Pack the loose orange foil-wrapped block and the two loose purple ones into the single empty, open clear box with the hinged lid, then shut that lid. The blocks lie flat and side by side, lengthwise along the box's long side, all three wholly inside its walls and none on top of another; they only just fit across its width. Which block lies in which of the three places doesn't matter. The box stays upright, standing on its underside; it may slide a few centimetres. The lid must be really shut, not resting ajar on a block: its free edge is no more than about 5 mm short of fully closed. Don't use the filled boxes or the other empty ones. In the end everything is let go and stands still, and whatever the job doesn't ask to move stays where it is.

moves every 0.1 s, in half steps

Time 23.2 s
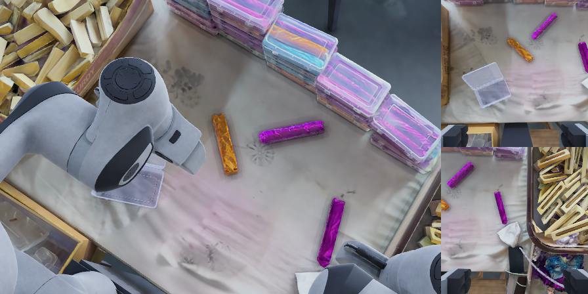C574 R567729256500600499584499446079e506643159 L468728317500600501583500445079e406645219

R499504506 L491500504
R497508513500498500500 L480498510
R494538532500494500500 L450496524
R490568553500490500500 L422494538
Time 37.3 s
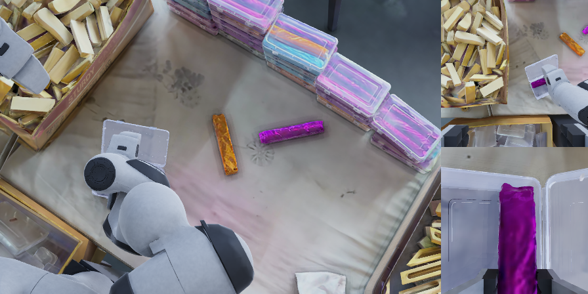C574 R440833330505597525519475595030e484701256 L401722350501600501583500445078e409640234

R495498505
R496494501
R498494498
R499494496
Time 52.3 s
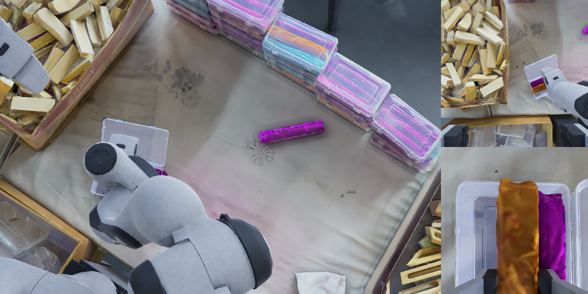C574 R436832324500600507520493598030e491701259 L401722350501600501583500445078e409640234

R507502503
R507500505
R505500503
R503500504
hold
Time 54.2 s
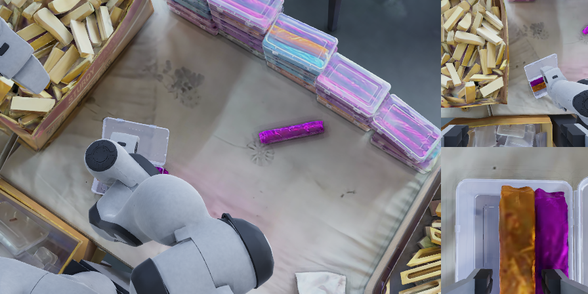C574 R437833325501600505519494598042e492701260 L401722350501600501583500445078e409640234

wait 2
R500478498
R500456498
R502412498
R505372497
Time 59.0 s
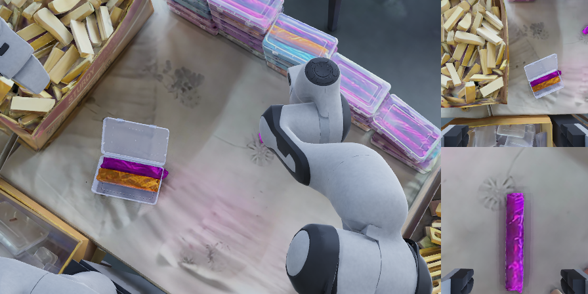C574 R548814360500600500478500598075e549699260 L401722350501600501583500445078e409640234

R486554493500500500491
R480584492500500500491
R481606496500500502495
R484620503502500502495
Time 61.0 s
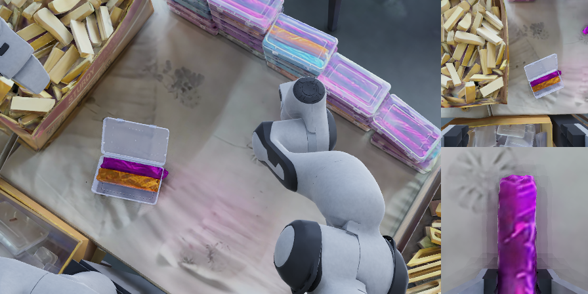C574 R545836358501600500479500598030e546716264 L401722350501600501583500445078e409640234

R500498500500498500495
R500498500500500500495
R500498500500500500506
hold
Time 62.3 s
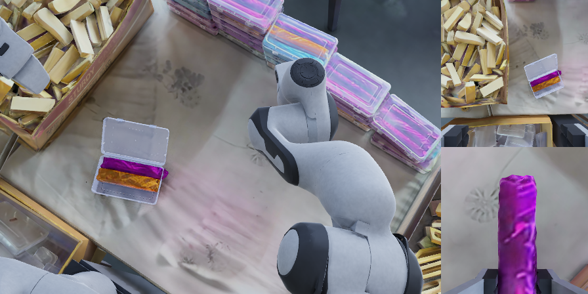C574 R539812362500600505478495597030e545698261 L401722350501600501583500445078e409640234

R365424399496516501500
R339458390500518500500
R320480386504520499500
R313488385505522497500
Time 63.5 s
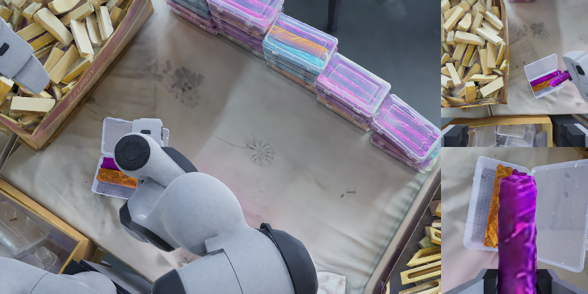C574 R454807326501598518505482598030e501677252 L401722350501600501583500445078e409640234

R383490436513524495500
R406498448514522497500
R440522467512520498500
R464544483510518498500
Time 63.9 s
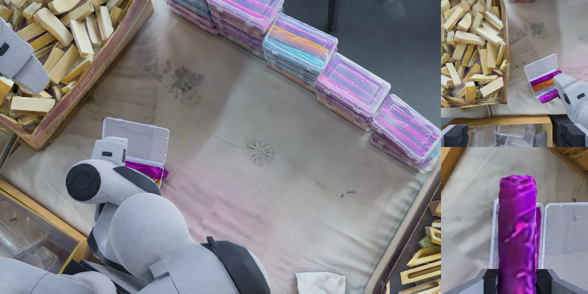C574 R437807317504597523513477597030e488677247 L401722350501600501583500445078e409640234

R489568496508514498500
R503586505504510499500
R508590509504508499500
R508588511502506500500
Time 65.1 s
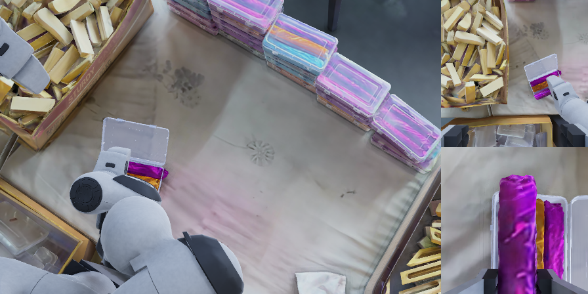C574 R436825317505597525517475595030e480690250 L401722350501600501583500445078e409640234

R506500499
R504500499
hold
hold
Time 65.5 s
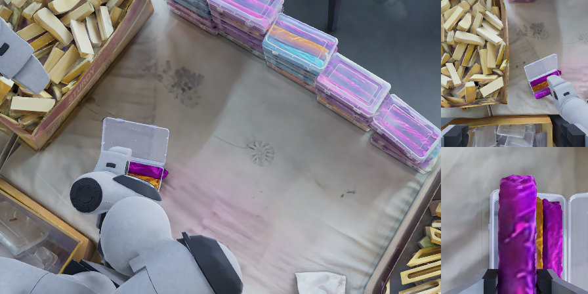C574 R436825317506597525518474595030e480690250 L401722350501600501583500445078e409640234

hold
R502502498
R501504496
R499510496
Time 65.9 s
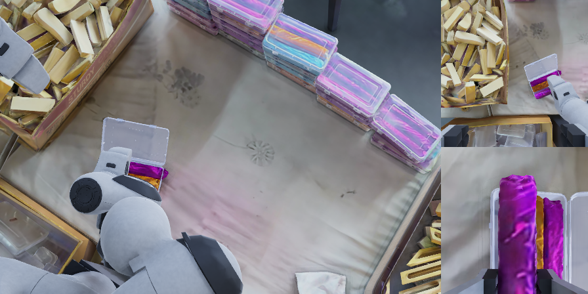C574 R436825317506597525518474595030e480690250 L401722350501600501583500445078e409640234

R499514496
R500520498
R500522500
R498522502
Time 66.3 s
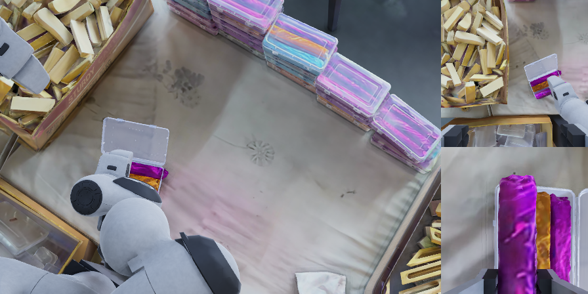C574 R437827316507597524518475595030e479691250 L401722350501600501583500445078e409640234

R495522505
R493520507
R493518507
R493512507
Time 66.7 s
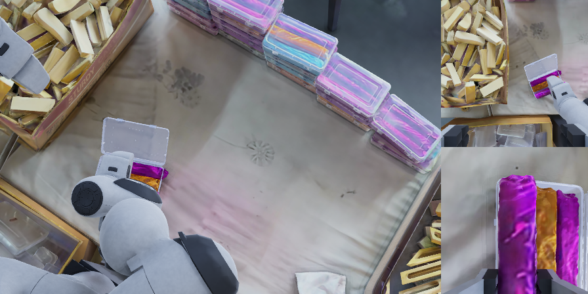C574 R437830316508597524518475595030e479693250 L401722350501600501583500445078e409640234

R493508507
R492504502
R491502496
R492500491
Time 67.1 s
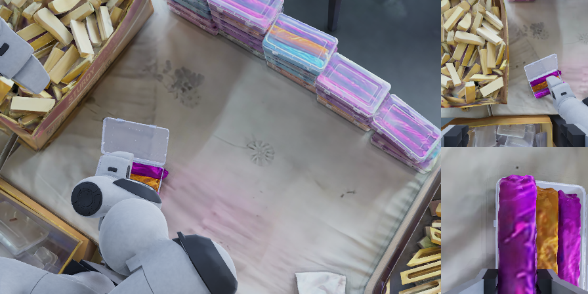C574 R436830316508597524518475595030e478694250 L401722350501600501583500445078e409640234

R492500489
R496504491489500506500
R498506492479500508500
R501508494467500511500
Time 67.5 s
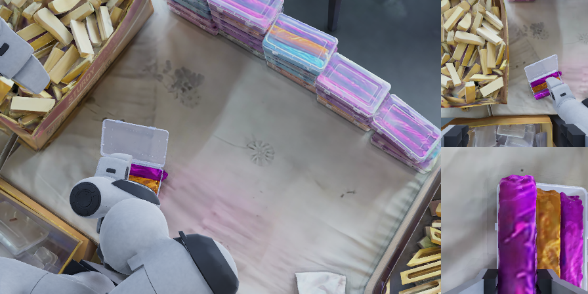C574 R436831314507598521519478596030e480694251 L401722350501600501583500445078e409640234

R502508500462500512500
R499508504462500512500
R497508505466498513500
R492508502476498511500
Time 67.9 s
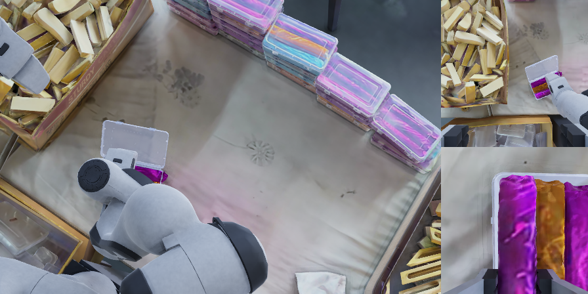C574 R437831315504600505520494598030e489696257 L401722350501600501583500445078e409640234

R488506500484498509500
R487504497489498506500
R487500497491496506500
R489498496493496506500
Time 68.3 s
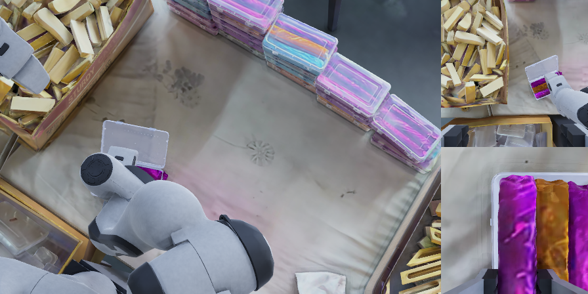C574 R437832315503600502520497598030e491697258 L401722350501600501583500445078e409640234

R489498498493498506500
R494498501495498503500
hold
hold
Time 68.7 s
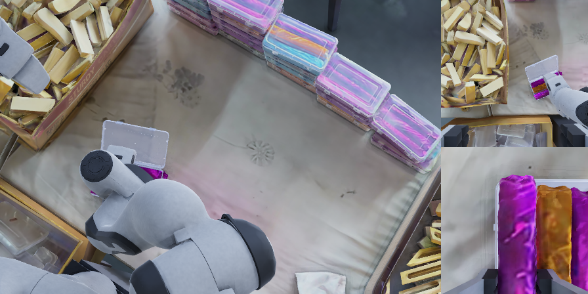C574 R436832315501600500519500598030e492698259 L401722350501600501583500445078e409640234

hold
hold
hold
hold
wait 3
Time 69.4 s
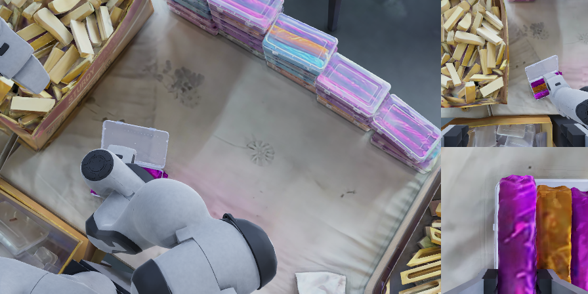C574 R436832315501600499519501598030e493698259 L401722350501600501583500445078e409640234

R500500498500500500514
R500500498500500500512
R500500498500500500509
hold
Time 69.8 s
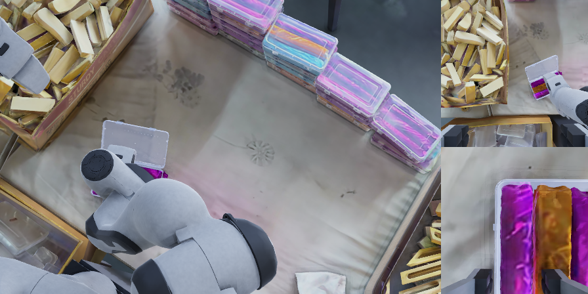C574 R436832315501600499519501598042e493698259 L401722350501600501583500445078e409640234

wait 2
R502482500
R502464500 L500500500500498502500
R502422500 L498500500499490504500
R506384499 L498500500497482507500
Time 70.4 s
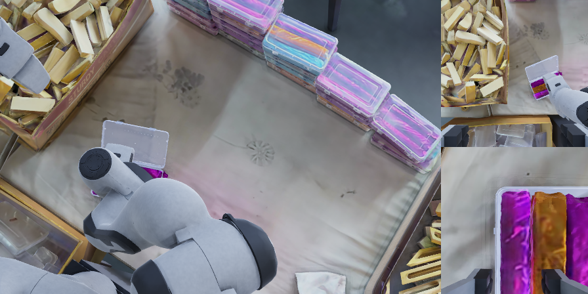C574 R434829316500600500519500598042e493695258 L401722350500600501584500446078e410640234

R527354492500500500536 L500502500496468509500
R550336484500500498536 L500502500493456514500
R590358471500500498524 L509506502491442518500
R623384461 L515508505488430523500
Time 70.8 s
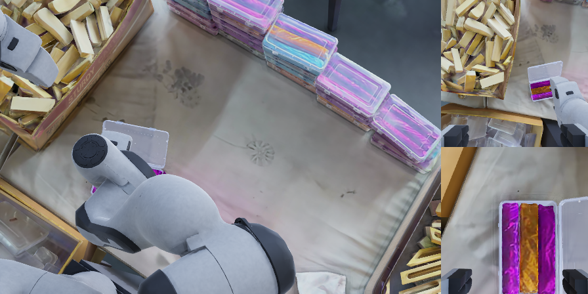C574 R438809317500600500520500598078e499682254 L403723349497600498594502466078e412639235

R661428449 L529524510488420529500
R686460442 L540538514486412531500
R700480439 L555568519484410534500
R704486438 L564594522484408534500
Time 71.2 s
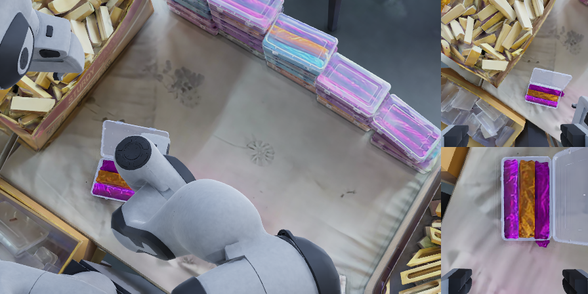C574 R463804312502600498520502598078e511670250 L411728349489599489599512508078e417638242

R702486438 L570624524484406534500
R700482441 L575648526484406532500
R697480444506496501500 L578662531488404529500
R695480444506496501500 L582672534488404529500
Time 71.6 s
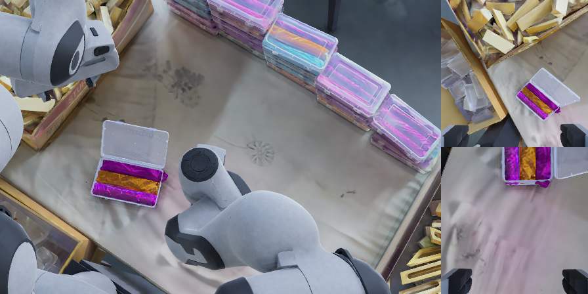C574 R492805306501600497520503598078e524664246 L423748349483595474582528549078e424639260

R679480449506496501500 L585676536490406529500
R664480452506498501500 L589676537490406529500
R629482460506498499500 L583678536491414526500
R599482466506496499500 L577678535491422526500
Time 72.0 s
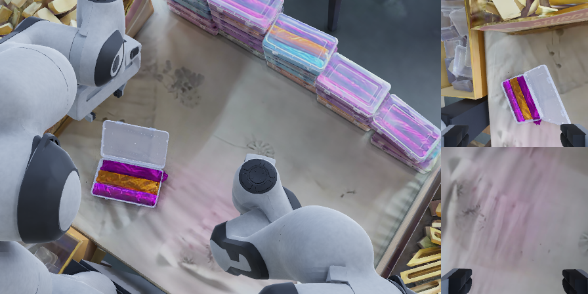C574 R517804301501600497521503598078e534660241 L436772350487591461548540578078e432646282

R558484474506496499500 L560672535492436522500
R531484481506496501500 L548668533494446520500
R513486485506496501500 L531646530497460515500
R506486489506496501500 L518626527498470513500
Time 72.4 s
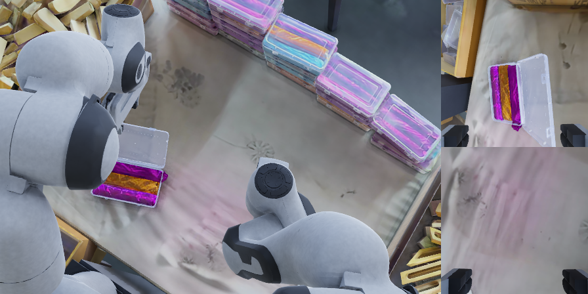C574 R522804299501600497520503598078e537659240 L442795352491588454524547585078e439657299

R504488489 L511590524502482508500
R506488491 L507562523503490505500
R506488491 L506534521503496504500
R506488491 L506518521505496503500
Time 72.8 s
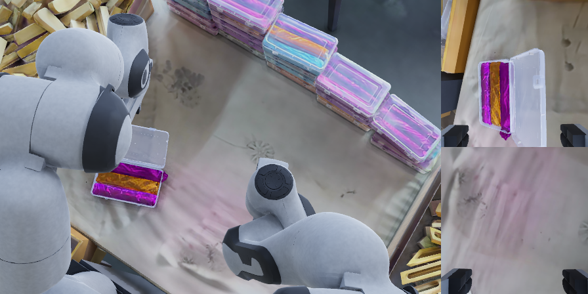C574 R522803299500600498519502598078e537659239 L443804352491587452519549585078e441664305

R506488491 L506508519505498503500
R507490493 L506506517
R505494495 L505508513
L504508511
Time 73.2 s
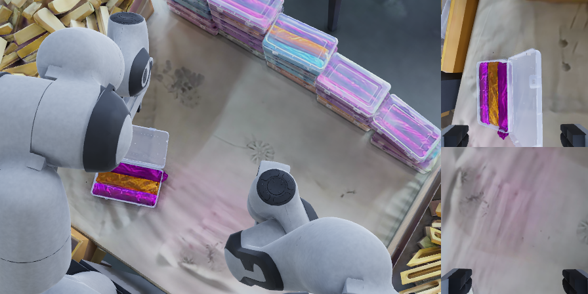C574 R522802298500600500519500598078e537658238 L443804353492588453518548586078e441664306

L504508509
R498504502 L502508508
R498504502 L499506506
R498504502 L496502503
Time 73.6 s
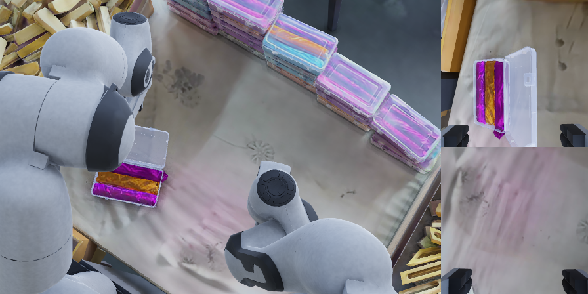C574 R523802298500600500519500598078e537657237 L444805355491588454517547587078e442665306

R498504502 L496500501
R498504502 L496498501
R498504502 L496496501
R498504502
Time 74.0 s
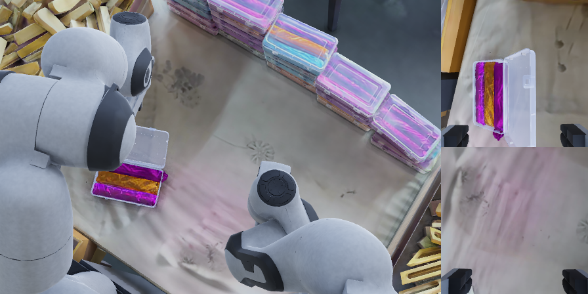C574 R523802298500600500519500598078e537657237 L443806355491588454517547587078e442665307

R498504502
R498504502
R498504502
R498504502
R496504503
R496504503
R499502504
R499502504
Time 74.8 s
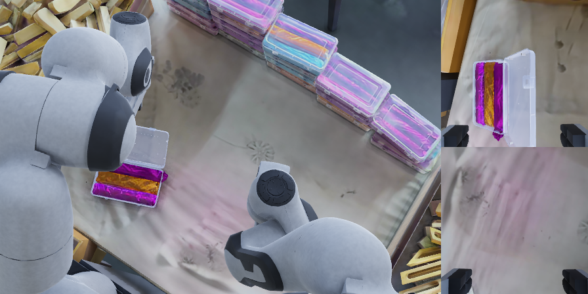C574 R522802298500600500518500598078e537658238 L443806355491588454517547587078e442665306

hold
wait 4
L499510494
L500522490
L498548480
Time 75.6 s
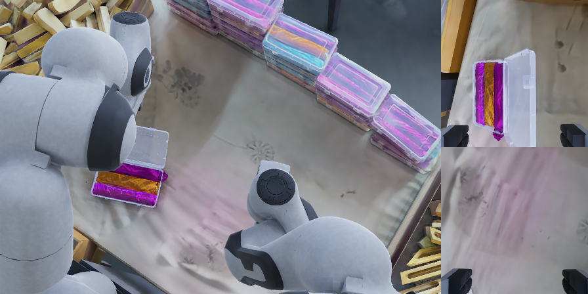C574 R522802298500600500519500598078e537658238 L443806355491588454517547587078e442665306

L496572470
L497592464
L498602462
L501584463
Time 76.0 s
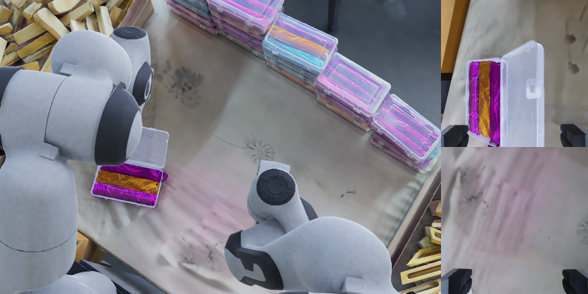C574 R522802298500600500519500598078e537658238 L442816350490588454516547586078e443670310

L501562465
L502536471
L503516477
L503486473
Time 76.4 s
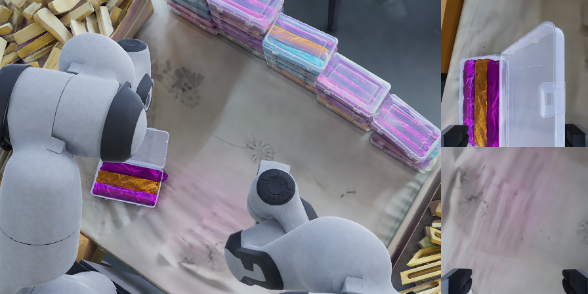C574 R522802298500600500519500598078e537658238 L441821347490588453516548586078e444672312

L501462467
L498434451
L496412440
L491416424
